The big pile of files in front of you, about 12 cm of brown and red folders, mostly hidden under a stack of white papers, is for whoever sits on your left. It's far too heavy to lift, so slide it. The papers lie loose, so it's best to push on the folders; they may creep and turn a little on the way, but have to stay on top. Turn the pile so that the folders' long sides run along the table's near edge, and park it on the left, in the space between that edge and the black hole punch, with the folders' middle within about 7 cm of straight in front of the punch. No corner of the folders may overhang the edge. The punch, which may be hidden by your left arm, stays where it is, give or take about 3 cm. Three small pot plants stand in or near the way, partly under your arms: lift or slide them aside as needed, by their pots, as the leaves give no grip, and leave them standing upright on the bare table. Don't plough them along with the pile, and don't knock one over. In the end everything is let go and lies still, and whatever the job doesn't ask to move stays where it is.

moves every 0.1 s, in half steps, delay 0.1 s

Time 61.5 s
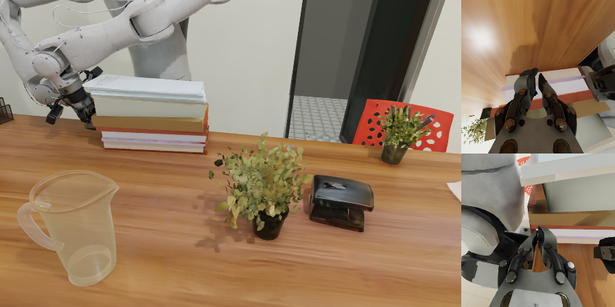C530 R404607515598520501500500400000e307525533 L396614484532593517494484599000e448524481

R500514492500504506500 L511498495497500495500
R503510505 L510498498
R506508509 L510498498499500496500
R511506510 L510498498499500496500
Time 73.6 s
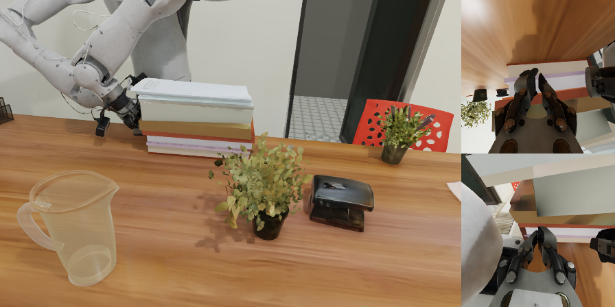C530 R445609506597524495495500400000e324541515 L440613477554583512495489599000e459503468

R521498501 L526498496e501486498
R500500500 L500500500500500500500
R500500500 L500500500
R492508500
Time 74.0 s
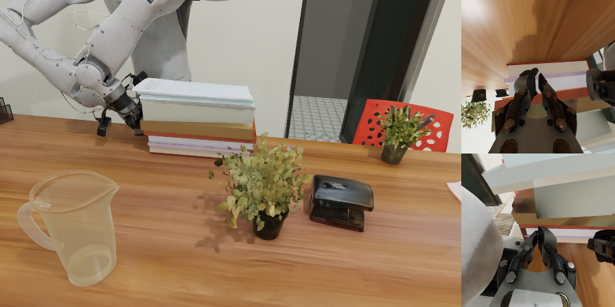C530 R445608506597522495495500400000e324541515 L440613477553584512494489599000e460502467

R490506501
R492508500
R494510501
R494510501
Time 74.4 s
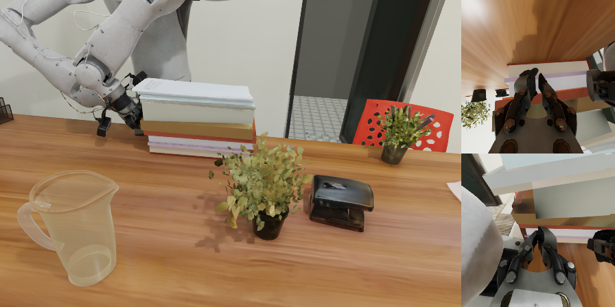C530 R445608505597522495495500400000e324541515 L440613476553584512494489599000e460502467

R494510501
R494510501
R496508501
R498506500
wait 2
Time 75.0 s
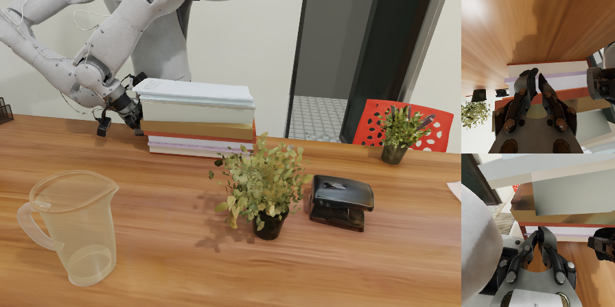C530 R445609505597523495495500400000e324541515 L440613476553584512494489599000e460502467

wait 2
R499502504 L495502503498494499500
R496506507 L489502507493490498500
R497514511500502498500 L488502519488480495500
R498520515 L487502528486474495500
